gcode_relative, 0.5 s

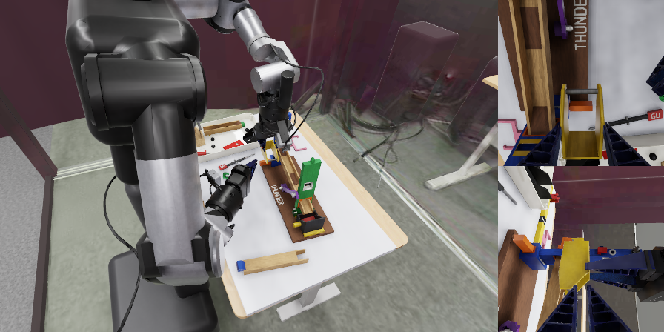R 250 -1 143, 70 70 -8, 7 5 100, 12. L 324 34 152, 1 0 -100, -99 12 -1, 42. Camera -19 -605 821, 26 64 -72, 92 -38 0

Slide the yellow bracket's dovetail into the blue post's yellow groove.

T1 G91 G1 X0.0 Y0.0 Z0.0 A0.0 B0.0 C0.0 S11.8
T2 G91 G1 X7.5 Y0.4 Z-0.5 A0.7 B0.3 C-0.1 S0.0
